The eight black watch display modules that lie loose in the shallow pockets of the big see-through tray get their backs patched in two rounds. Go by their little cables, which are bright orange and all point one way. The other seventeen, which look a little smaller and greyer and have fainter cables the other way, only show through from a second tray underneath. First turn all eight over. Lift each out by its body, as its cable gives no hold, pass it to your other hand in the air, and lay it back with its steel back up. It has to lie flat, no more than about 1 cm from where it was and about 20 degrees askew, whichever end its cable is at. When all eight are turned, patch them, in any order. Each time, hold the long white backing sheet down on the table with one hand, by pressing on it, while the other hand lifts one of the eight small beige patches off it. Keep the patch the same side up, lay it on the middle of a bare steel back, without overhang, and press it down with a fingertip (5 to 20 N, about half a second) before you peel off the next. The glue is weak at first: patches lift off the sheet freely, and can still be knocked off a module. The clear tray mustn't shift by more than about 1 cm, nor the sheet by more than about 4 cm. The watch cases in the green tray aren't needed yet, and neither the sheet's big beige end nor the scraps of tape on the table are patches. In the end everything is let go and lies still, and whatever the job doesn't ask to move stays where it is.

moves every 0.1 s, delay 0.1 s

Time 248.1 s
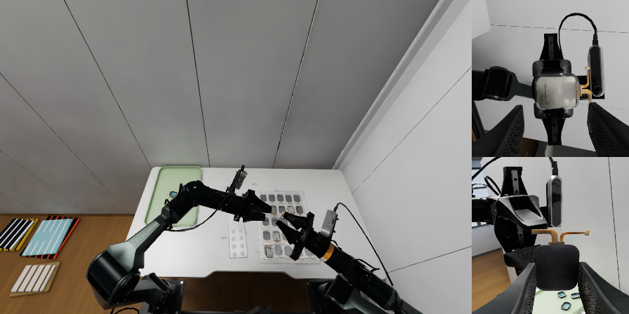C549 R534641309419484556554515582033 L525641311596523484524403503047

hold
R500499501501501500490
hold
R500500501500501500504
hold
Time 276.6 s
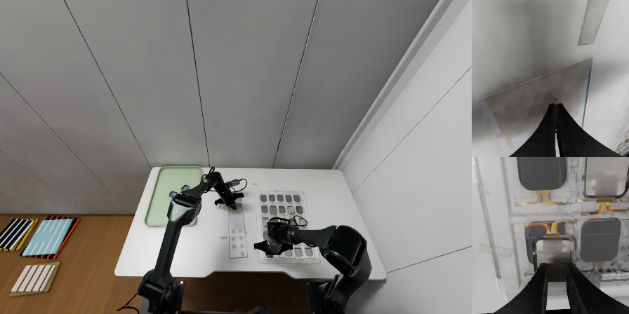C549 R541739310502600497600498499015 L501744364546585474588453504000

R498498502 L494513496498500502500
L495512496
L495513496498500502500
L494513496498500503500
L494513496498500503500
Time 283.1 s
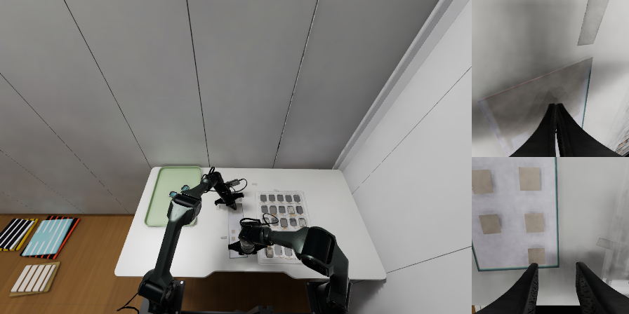C549 R514738310502600498600498505030 L501744364546585474588453504000

R488511498 L495513496498500502500
R488510498501500502500 L495512496
R489507499 L495512496498500502500
R492506500 L494513496498500503500
R494505501 L494513496498500503500
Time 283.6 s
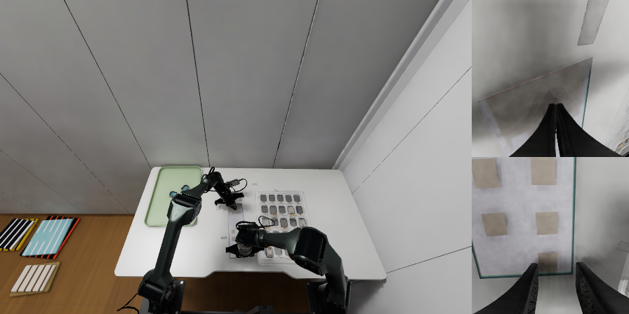C549 R511742308502600498600498506030 L501744364546585474588453504000

R495506501 L494513496498500502500
R496507501 L495513496498499502500
R496505501 L495513496498500502500
R497503500 L494513496498500503500
R497503500 L494513496498500503500
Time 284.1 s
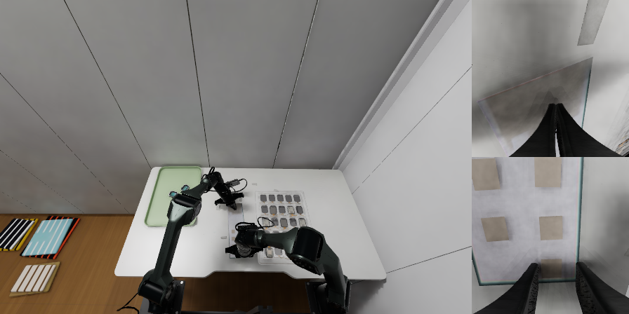C549 R511744309502600498600498506030 L501744364546585474588453504000

R497503500 L494513496498500502500
R497503500 L495513496498500502500
R497503500 L495512496498500502500
R497503500 L494513496498500503500
R497503500 L494513496498500503500
R498502500 L494513496498500502500
R498502500 L495513496498500502500
R498502501 L495512496498500502500
R498502500 L494513496498500503500
R498502500 L494513496498500503500
R498502500 L494513496498500502500
R498502500 L495513496498499502500
R498502500 L495512496498500502500
R498502500 L494513496498500503500
R498502500500500501481 L494513496498500503500
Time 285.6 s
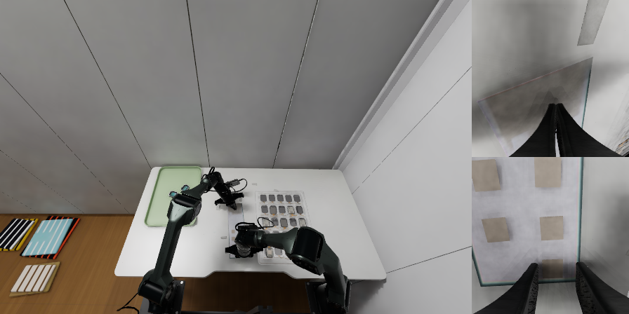C549 R510744309501600499600499505030 L501744364546585474588453504000

R498502500500500501481 L494513496498500502500
R501502500499500499491 L495513496498499502500
R504502500 L495513496498500502500
R503502500 L494513496498500503500
R503502499 L494513496498500503500
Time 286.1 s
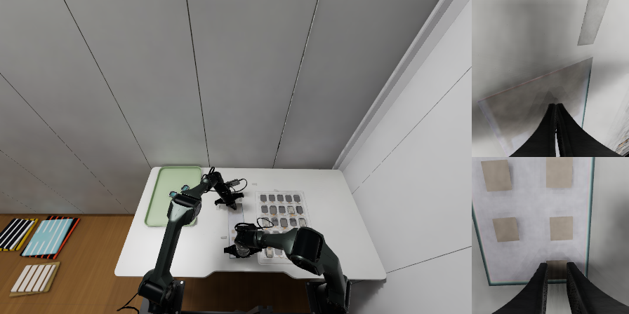C549 R509744309499600499600501506015 L501744364546585474588453504000

R503495499499500499506 L494513496498500502500
R503489499 L495513496498499502500
R506479505 L495513496498500502500
R508469512 L494513496498500503500
R513465523500501499500 L494513496498500503500
R517465532 L494513496498500502500
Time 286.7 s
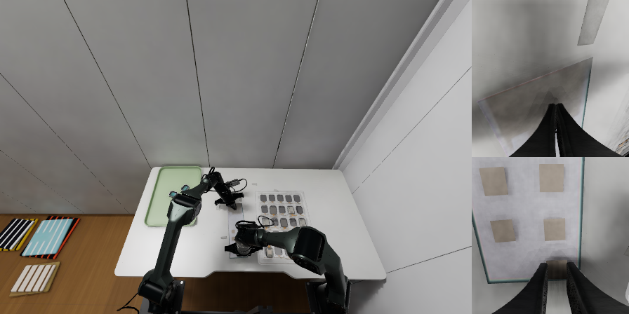C549 R510741310500600499600500505015 L501744364546585474588453504000

R518470531 L495513496498500502500
R522475532500501500500 L495513496498500502500
R525477533 L494513496498500503500
R527478535501501500500 L494513496498500503500
R529481535 L494513496498500502500
